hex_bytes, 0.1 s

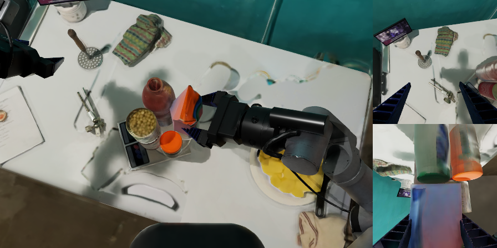R 6 690 187, -76 57 31, -37 0 -93, 68. L -315 592 305, 26 79 56, 90 0 -43, 89. Camera 910, 0 97 23, 100 0 0

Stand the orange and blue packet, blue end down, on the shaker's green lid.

80E7FB80C800800800BC380080080080080080021C
